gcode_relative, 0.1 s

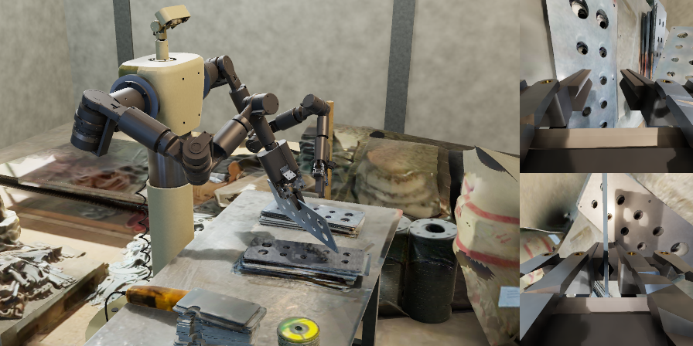R 492 -85 197, 39 18 -90, -62 -67 -40, 4. L 471 261 104, 16 -67 -73, -6 -74 67, 38. Camera 948 -1674 900, -32 88 -34, 94 34 0

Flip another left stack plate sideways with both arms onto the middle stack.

T1 G91 G1 X0.9 Y-7.3 Z-3.0 A1.4 B-1.0 C2.8 S0.0
T2 G91 G1 X0.0 Y0.0 Z0.0 A0.0 B0.0 C0.0 S39.6
